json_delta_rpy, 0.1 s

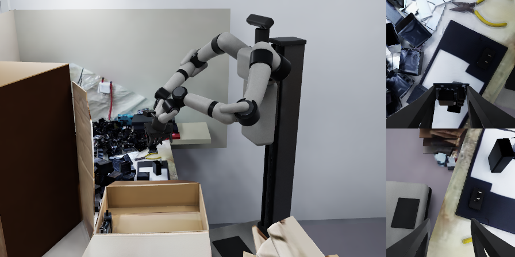R 385 -105 86, -7 74 -66, 100 9 0, 45. L 477 9 131, 19 -36 -91, -97 -23 -11, 34. Camera 910 1701 831, -32 -88 -34, -94 34 0

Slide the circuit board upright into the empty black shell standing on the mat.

{"right": {"position": {"x": 8.4, "y": 6.5, "z": -2.1}, "rotation": {"roll": 1.3, "pitch": 0.2, "yaw": 0.0}, "grip": 0.51}, "left": {"position": {"x": -0.8, "y": 4.3, "z": 0.5}, "rotation": {"roll": -3.6, "pitch": -2.3, "yaw": 4.5}, "grip": 0.26}}
